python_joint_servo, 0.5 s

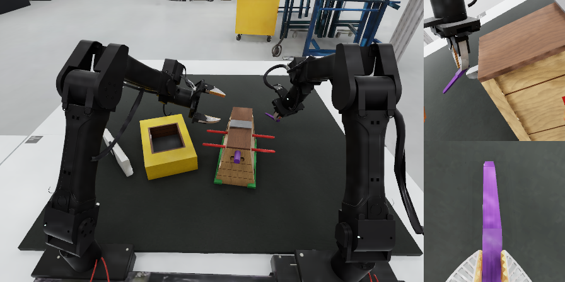R joints 4 130 101 -39 -11 -24, 522 -229 67, 37 21 -91, 47 -88 -1, 11. L joints -16 127 90 -11 70 73, 438 -3 160, -3 -96 -26, -89 15 -44, 90. Camera -208 -4 563, 76 3 -65, 4 -100 0
right.servo_j([0.067, 2.261, 1.767, -0.678, -0.191, -0.412])
right.gripper.move(0.011)
left.servo_j([-0.280, 2.212, 1.579, -0.188, 1.215, 1.274])
left.gripper.move(0.090)

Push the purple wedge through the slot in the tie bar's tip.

right.servo_j([0.032, 2.176, 1.816, -0.908, -0.416, -0.884])
right.gripper.move(0.000)
left.servo_j([-0.282, 2.173, 1.575, -0.147, 1.193, 1.235])
